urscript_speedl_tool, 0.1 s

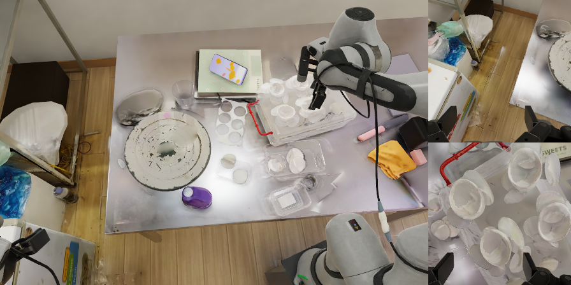R 339 901 562, -5 100 -7, 23 8 97, 89. L -417 685 68, -19 87 46, 91 -2 41, 90. Camera 1100, 0 92 40, 100 0 0

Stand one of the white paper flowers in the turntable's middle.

speedl(in_tool([-0.026, -0.017, 0.005, -0.03, -0.06, -0.05]), a=5) # right
rq_move(5) # right
speedl(in_tool([0.000, 0.000, 0.000, 0.00, 0.00, 0.00]), a=5) # left
rq_move(0) # left
